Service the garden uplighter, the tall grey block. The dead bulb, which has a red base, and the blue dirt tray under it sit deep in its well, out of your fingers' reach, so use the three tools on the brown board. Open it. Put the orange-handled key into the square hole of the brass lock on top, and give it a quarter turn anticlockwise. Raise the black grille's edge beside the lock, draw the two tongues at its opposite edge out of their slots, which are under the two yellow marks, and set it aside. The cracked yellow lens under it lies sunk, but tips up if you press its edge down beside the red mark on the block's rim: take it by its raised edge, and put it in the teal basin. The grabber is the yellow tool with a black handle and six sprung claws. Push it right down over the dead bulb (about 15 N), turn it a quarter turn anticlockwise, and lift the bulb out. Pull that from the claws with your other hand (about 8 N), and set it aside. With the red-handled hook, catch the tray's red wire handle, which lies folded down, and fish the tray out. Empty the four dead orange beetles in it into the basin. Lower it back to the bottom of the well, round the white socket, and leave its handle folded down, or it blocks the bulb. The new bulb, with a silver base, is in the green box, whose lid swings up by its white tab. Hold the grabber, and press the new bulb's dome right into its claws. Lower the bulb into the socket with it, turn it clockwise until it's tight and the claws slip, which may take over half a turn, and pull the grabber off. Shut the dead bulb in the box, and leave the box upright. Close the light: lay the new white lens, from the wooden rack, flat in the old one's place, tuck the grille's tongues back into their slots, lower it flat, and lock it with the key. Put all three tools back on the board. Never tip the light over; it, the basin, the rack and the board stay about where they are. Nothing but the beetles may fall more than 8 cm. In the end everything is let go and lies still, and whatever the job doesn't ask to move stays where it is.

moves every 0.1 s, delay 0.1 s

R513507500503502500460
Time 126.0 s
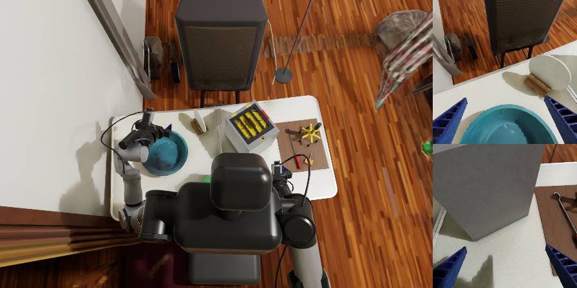C572 R561810328489556582599502512104e575749208 L430787377525560576596496471104e415770267

R526514501506503500460
R533521498506504499465
R534520499505506499483
R534519500503508500494
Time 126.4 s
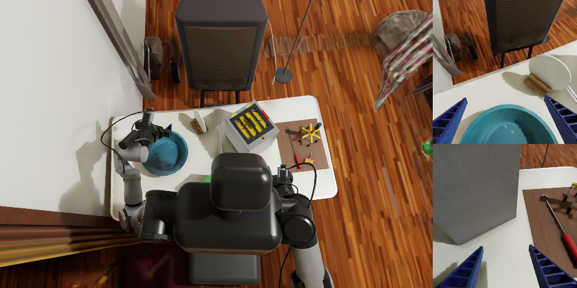C572 R571815328494549587600500507059e577748208 L430787377525560576596496471104e415770267

R533516502504509500500
R533515502503510500500
R534516502502510501500
R533514503502510501500
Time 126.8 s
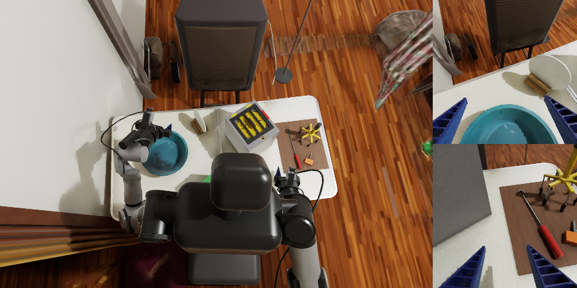C572 R586823329506544590600501493055e574752210 L430787377525560576596496471104e415770267

R534514501501511500500
R534514501501512500500
R534513501500511500500
R534513500500510501500
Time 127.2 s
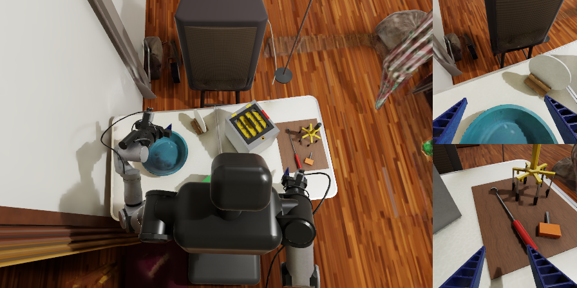C572 R598828328519543588598501479055e570756213 L430787377525560576596496471104e415770267

R533513499500510500500
R530512499500509500500
R520508500500506500500
R515507504501504500500
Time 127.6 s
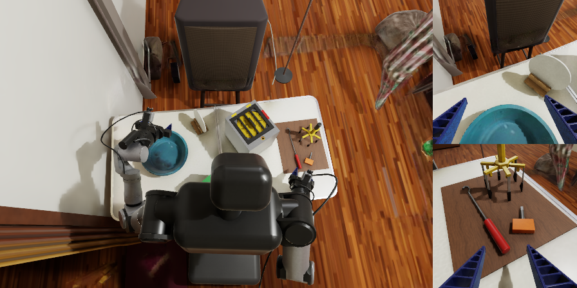C572 R610833328530543585594501466055e568761218 L430787377525560576596496471104e415770267

R513507507501504500500
R512506507500503500500
R509506505500502499500
R508505504
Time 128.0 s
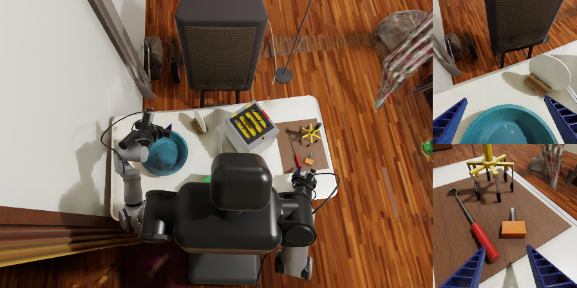C572 R615835330534543584593501462055e568764221 L430787377525560576596496471104e415770267

R506504503500502500500
R506503503
R505503503
R505503503500502500500
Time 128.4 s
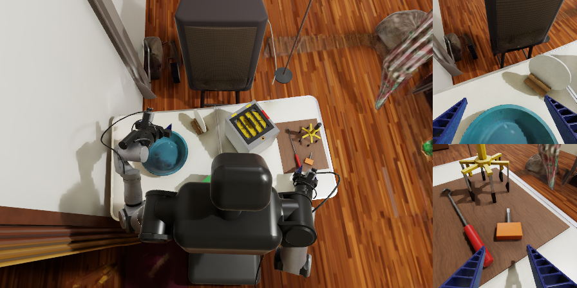C572 R618837331536543583592501460055e568766224 L430787377525560576596496471104e415770267

R506503503
R503502501
R502500500
hold
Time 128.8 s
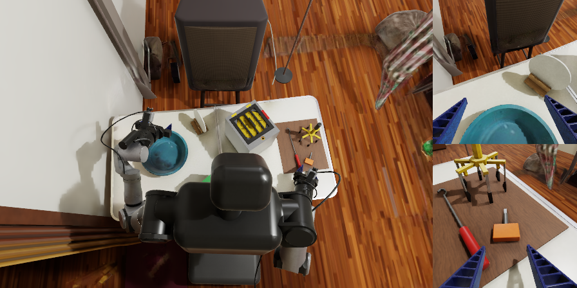C572 R619838332537543583591501459055e568767226 L430787377525560576596496471104e415770267

hold
R504506509
R507513517
R508513520
R507511517
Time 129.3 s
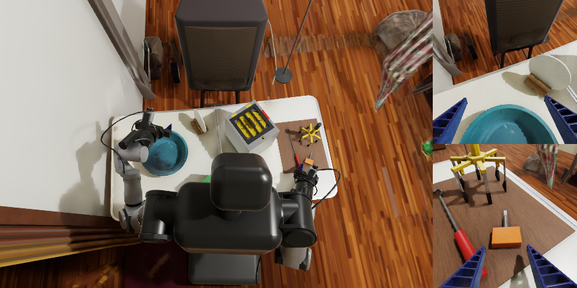C572 R621841336537543583591501459055e569769230 L430787377525560576596496471104e415770267

R506508515
R506507513
R504504508500500499460
R501501502500500500460
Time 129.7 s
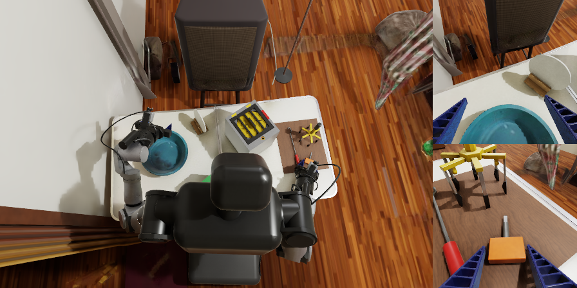C572 R624844341537542583591500459049e572772236 L430787377525560576596496471104e415770267

R500500500500500500460
R500500500500500500460
R500501499500500500460
R500486499
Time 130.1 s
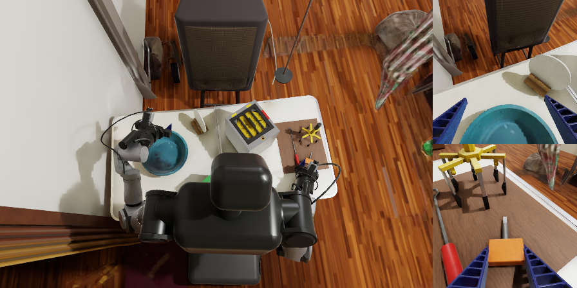C572 R624844342537542583591500459044e572772236 L430787377525560576596496471104e415770267

R500470500
R500477501
R499492500
R499501498
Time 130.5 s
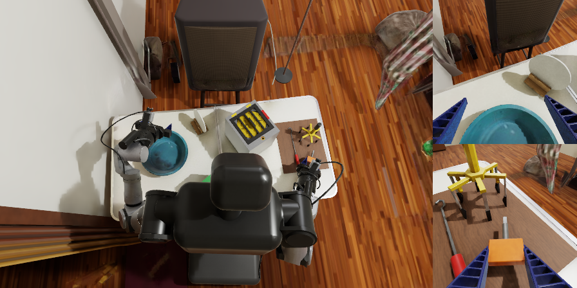C572 R624837342537542583591500459044e572770233 L430787377525560576596496471104e415770267

hold
hold
R495493500498502507490
R491484500496504515490
R491476503497504516490
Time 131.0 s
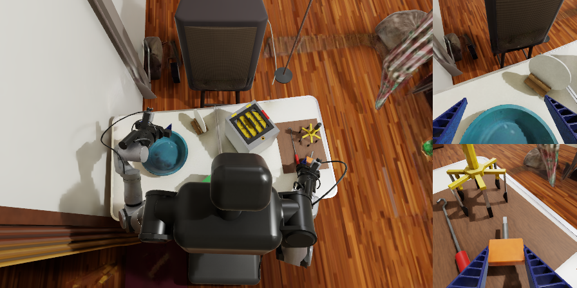C572 R622836342535548581590507456044e572770232 L430787377525560576596496471104e415770267

R491476503497505516490
R490477502496506516490
R491475503496506515490e519495500
R491474505497506514490e523494503
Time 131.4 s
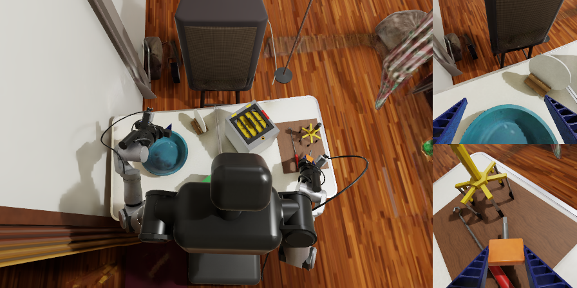C572 R618827342529560575581527448044e575768231 L430787377525560576596496471104e415770267

R489477504496506514490
R489477504496508515490
R490475505496508514490
R490475504496509513490e518500516
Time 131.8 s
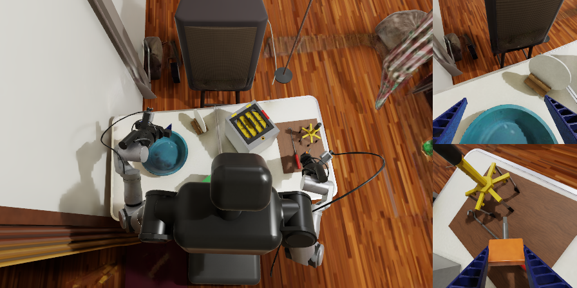C572 R613818343521572567564542436044e582768235 L430787377525560576596496471104e415770267

R490475504496509513490e519499518
R488477504495509513490
R489476504495510513490
R487475505496510512490
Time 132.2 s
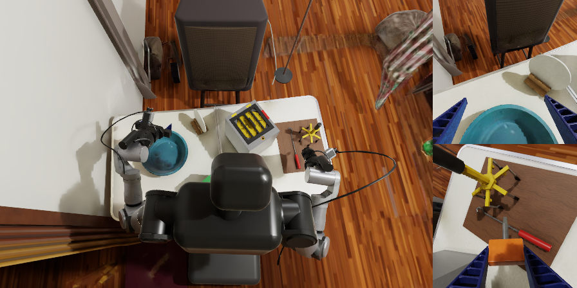C572 R608809343514580558543548424044e588769243 L430787377525560576596496471104e415770267

R487476505495511511490
R484476505495511511490
R484476506495511511490
R482476505495511511490e520491528
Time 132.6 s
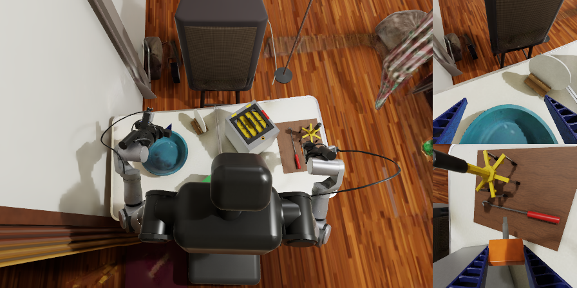C572 R602801344509586550523547415044e592770254 L430787377525560576596496471104e415770267

R480476506495512511490e523487527
R478478504494512510490
R475477505495512510490
R474477505495511509490
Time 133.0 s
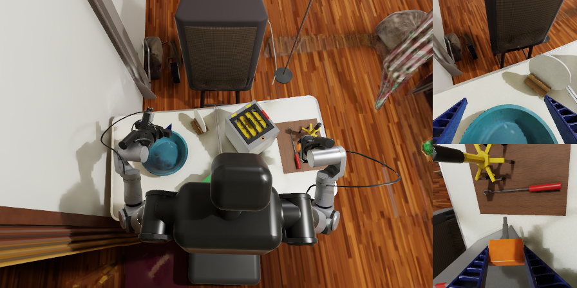C572 R592790346502591541494541409044e603763267 L430787377525560576596496471104e415770267

R473478505495511509490e531467524
R471479505495512509490e524468527
R470479505495513509490
R470480507495512509490
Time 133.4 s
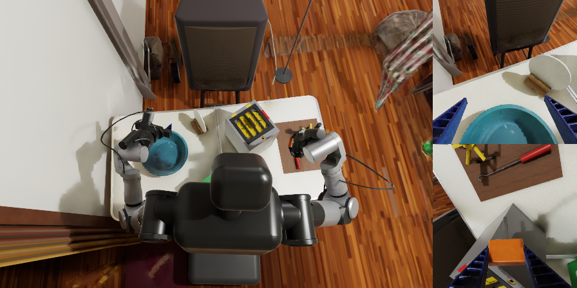C572 R580781348495594535470532410044e613751277 L430787377525560576596496471104e415770267

R470481507496511508490e506477529
R480488504497508505490e508479517
R479489504498508505490
R472487505497512508490
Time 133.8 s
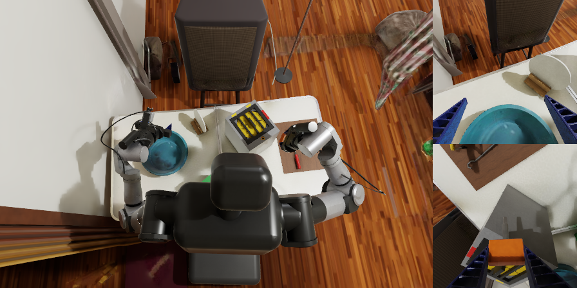C572 R571776350491594531455524414044e615744285 L430787377525560576596496471104e415770267

R478489504498507506490e500486516
R480492504498507505490e504483513
R479492505497511506490
R481493504498508505490
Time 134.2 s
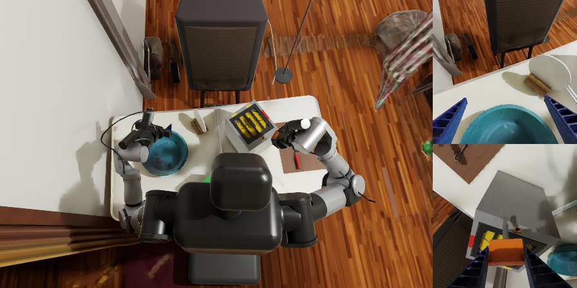C572 R561771352486594530440516421044e615740292 L430787377525560576596496471104e415770267

R484496503499508506490e502489506
R485498503499510506490e506486502
R488499502499509505490
R492499501499504503490
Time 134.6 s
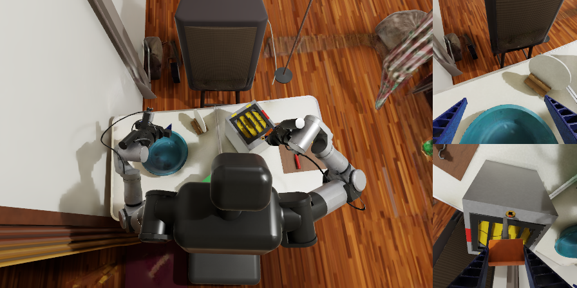C572 R554770354482594530428509431044e615737295 L430787377525560576596496471104e415770267

R495503501500502502490e508488497
R497506501500504502490e512484494
R499508499499504501490
R498507499499503502490
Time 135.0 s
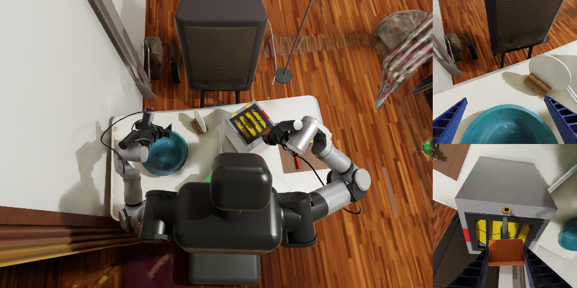C572 R552771354480593531424506435044e617734294 L430787377525560576596496471104e415770267

R497506500500503502490e506494495
R497506501500503502490e506492495
R499505500500502501490
R499503500
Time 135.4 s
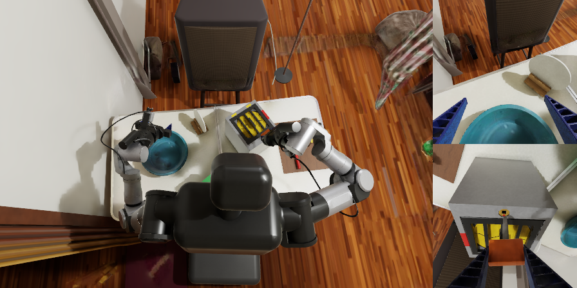C572 R551774355479592532421503439044e618732293 L430787377525560576596496471104e415770267

hold
hold
hold
R501504501
R502507502499500500490
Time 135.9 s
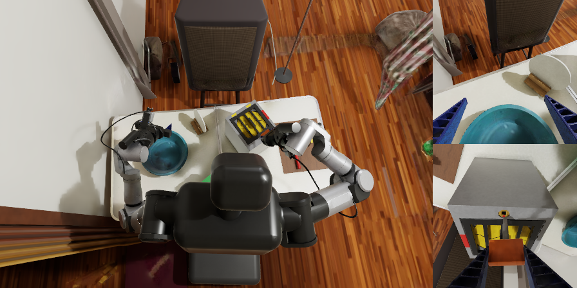C572 R551774355479592532421503439044e618733293 L430787377525560576596496471104e415770267

R501509501
R500507501
R500506500
R501506501e502497498
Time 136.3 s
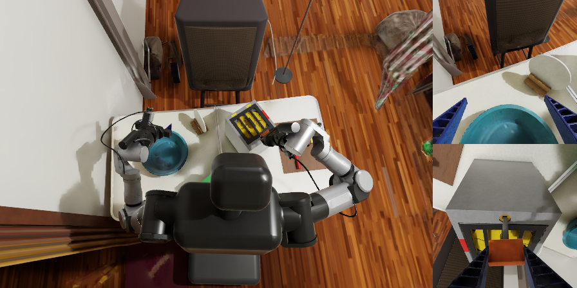C572 R552777355479593531421503439044e618734292 L430787377525560576596496471104e415770267

R500507500e502498498
R501507500
R501504500
hold
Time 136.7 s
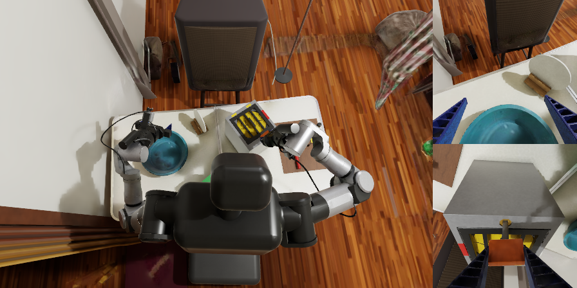C572 R552779355479593531421503439044e619733291 L430787377525560576596496471104e415770267

hold
hold
R500500500499492500490
R500500500499484500490
R500500501499482500490
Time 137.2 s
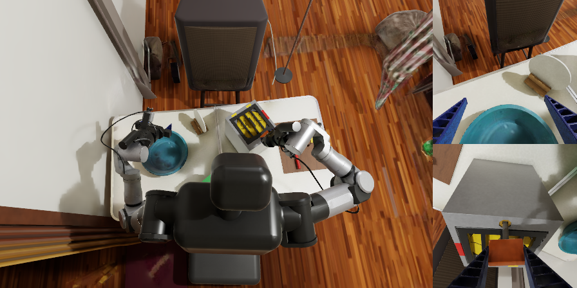C572 R552780355476593528429503429044e619733291 L430787377525560576596496471104e415770267

R500500500499482500490
R500500500499483500490
R500500500499482500490
R500500500499482500490
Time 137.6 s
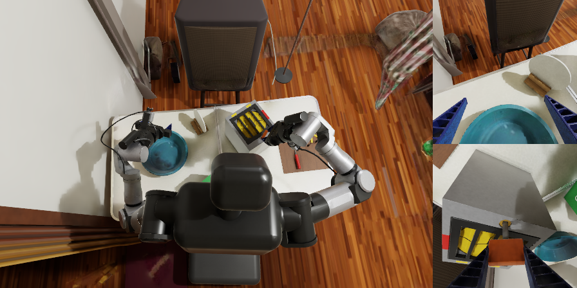C572 R552780355470593521449503414044e619732292 L430787377525560576596496471104e415770267

R500500500499482500490
R500500500499482500490
R500500500499482500490
R500500500499482499490
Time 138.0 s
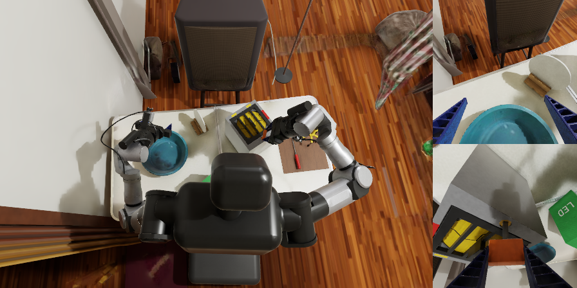C572 R552780355466593511475502403044e617731296 L430787377525560576596496471104e415770267

R500500500499482499490
R500500500499482500490
R500500500499482500490
R500500500499482499490e492487516
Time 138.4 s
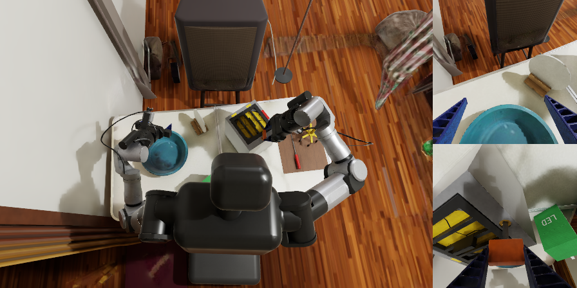C572 R552780355464593501503502400044e613731302 L430787377525560576596496471104e415770267

R500500500499481499490e492484516
R500500500499481499490
R500500500499482499490
R500500500499482500490
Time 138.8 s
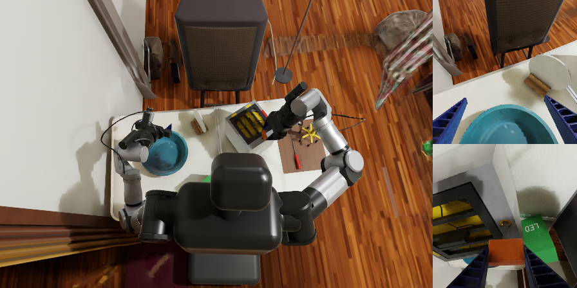C572 R552779355467594489535501406044e608726310 L430787377525560576596496471104e415770267

R500500500499482500490e488485515
R500500500499482499490e488482515
R500500500499482499490
R500500500499481499490
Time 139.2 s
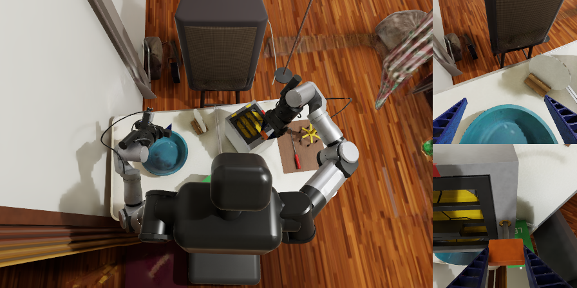C572 R552779355471594481556500417044e604722315 L430787377525560576596496471104e415770267

R500500500499481499490
R500495500499497499490e499485504
R500490500500512500490e514481494
R505478503501512500490
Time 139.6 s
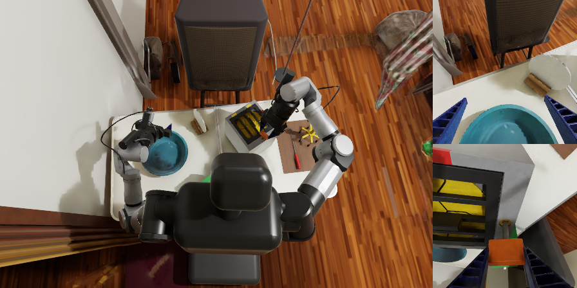C572 R552778355473594477564499423044e601718319 L430787377525560576596496471104e415770267

R508471507501510500490
R514476518502512500490
R520486526503513501490e506482497
R518492521502510501490e505483497
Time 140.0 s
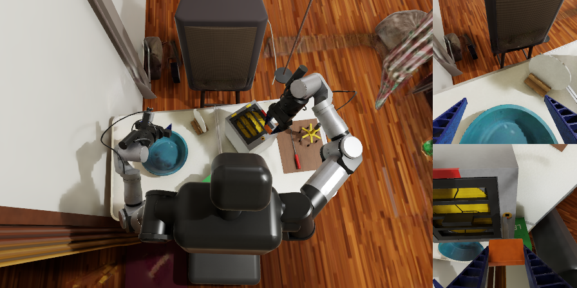C572 R556770360470594482552501415044e604713317 L430787377525560576596496471104e415770267

R518495522502511500490
R517497525501512500490
R517497524501511500490
R512497518500508500490
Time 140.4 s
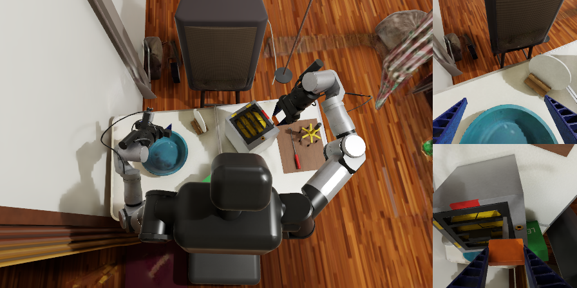C572 R564768369467594490538503407044e604709317 L430787377525560576596496471104e415770267

R510497514499506500490
R508498512499505500490
R507498510499504500490
R505498508499503500490e492491505
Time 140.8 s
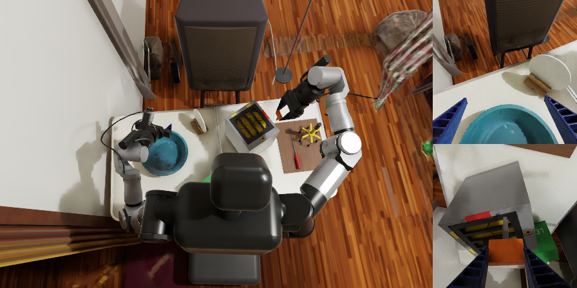C572 R568768375466594492529502404044e601708319 L430787377525560576596496471104e415770267

R504498506e493490504
R506498506500503499490
R504498506499503500490
R502498506499502500490
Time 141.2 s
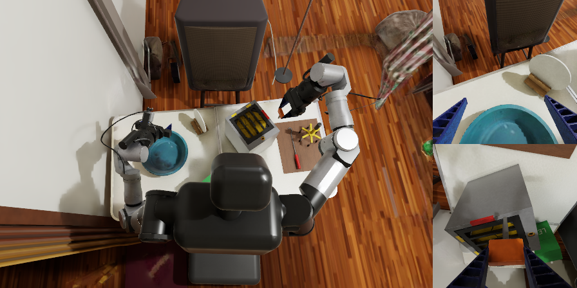C572 R570768377466594492526501403044e598706321 L430787377525560576596496471104e415770267

R503498505500502500490
R502498503
hold
hold
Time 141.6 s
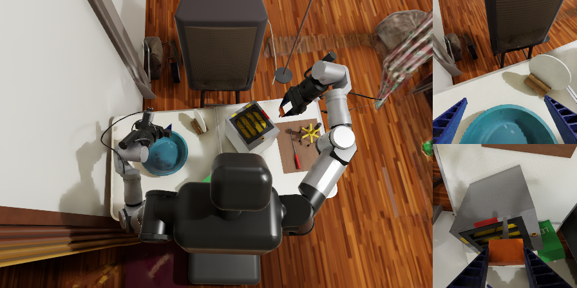C572 R571767379466594492524501403044e596706322 L430787377525560576596496471104e415770267

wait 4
L505499502500501499500e500500503
L520498508500503497500e501501510
L542496516500507494500e503501521
L561492521500511493500e505500532
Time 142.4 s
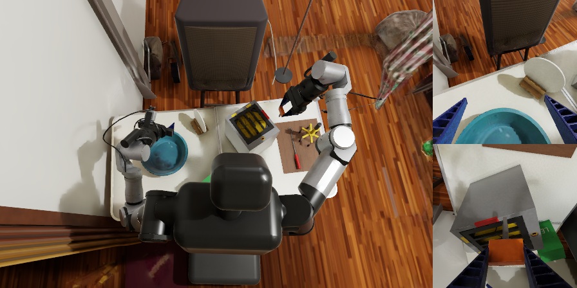C572 R571767379466594492524501403044e596706322 L439786380532559574594492467104e416770272

L577487522499514492500e507498541
L591484518498517492500e509495547
L599483513497519494500e512491552
L601483505496520497500e514486554
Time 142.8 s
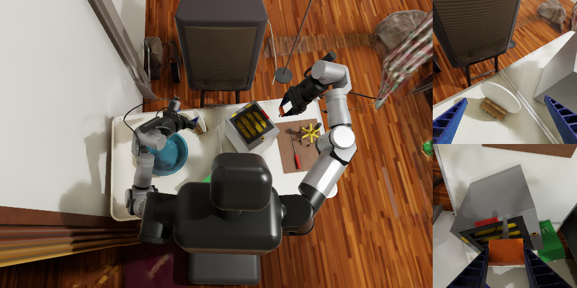C572 R571767379466594492524501403044e596706322 L470781386551556565584481450104e419769286

L599483496496520500500e516480555
L592487488496520504500e518476552
L581492482497519508500e520471549
L568496480498516510500e520468545
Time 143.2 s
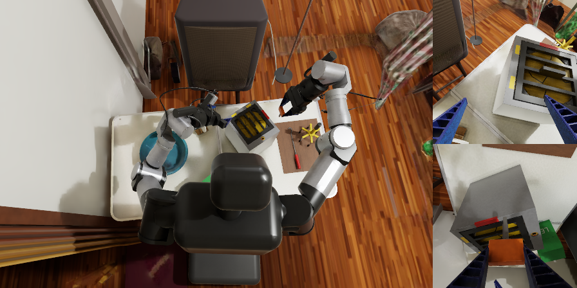C572 R571767379466594492524501403044e596706322 L509775382566561544567479429104e427760308

L554502480498513512500e520466539
L540506483499510514500e519465534
L527508487501507515500e518467528
L517508492502505514500e515470522
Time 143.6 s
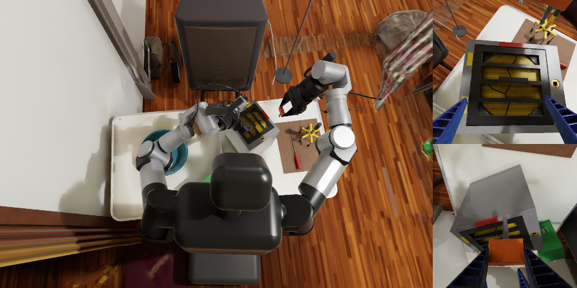C572 R571767379466594492524501403044e596706322 L530776373561573532557488419104e436747323

L509507497502503511500e512474516
L504505499502502508500e509481511
L501503501501501505500e505489506
Le503495503
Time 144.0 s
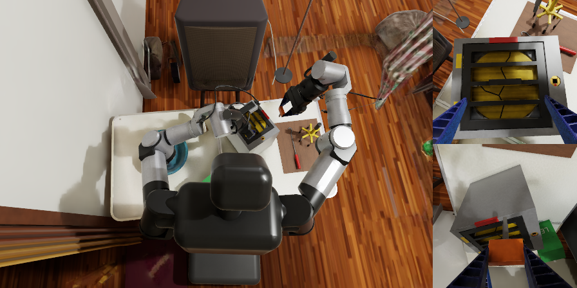C572 R571767379466594492524501403044e596706322 L534778371551580532555499416104e441738329

hold
hold
hold
hold
L505510503500500501476
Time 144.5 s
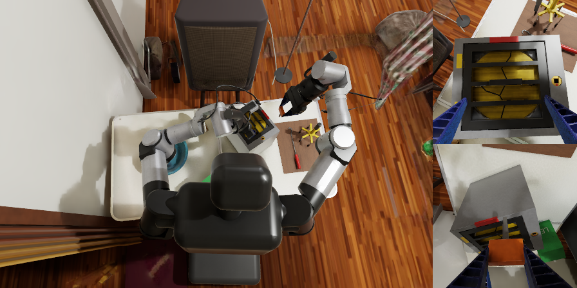C572 R571767379466594492524501403044e596706322 L534778371550580532555499416104e442737330

L510519506500500501476
L511520506500500500480
L508517507500499500491
L507515506
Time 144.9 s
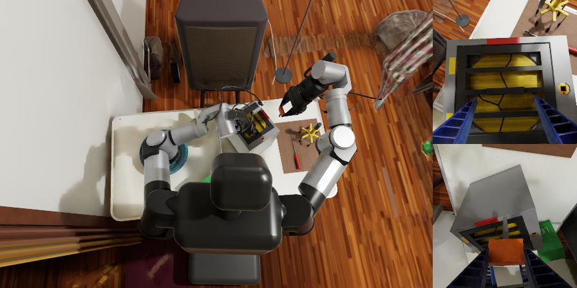C572 R571767379466594492524501403044e596706322 L538785374550580532555500417073e445739329

L507514505
L504508503500500500460
L501503501500500500460
L500500501500500500460
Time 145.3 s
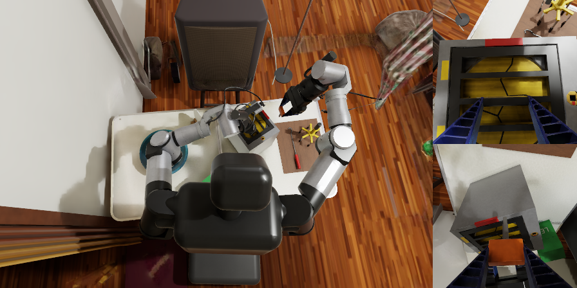C572 R571767379466594492524501403044e596706322 L540789375550581532555499417054e448740329

L500500501500500500460
L500500500500500500460
L500500500500500500460
L500498500498500498490
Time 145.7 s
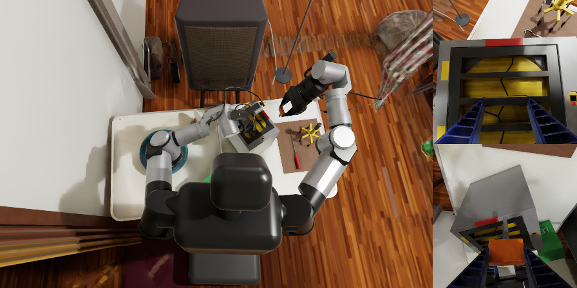C572 R571767379466594492524501403044e596706322 L540789375550581532555499417054e448740329

L500496501495501496490
L499495502494500495490
L499495502494499495490
L501496498496500497490
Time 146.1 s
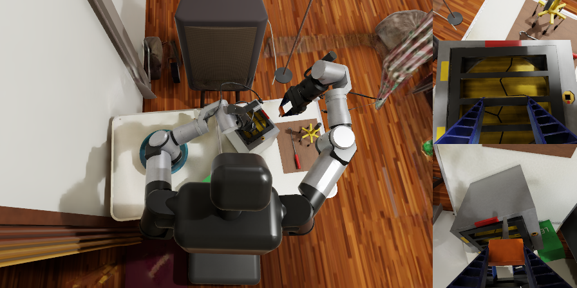C572 R571767379466594492524501403044e596706322 L540787375554580526554490417054e447740329

L504497495
L504491494
L504485494
L503477497
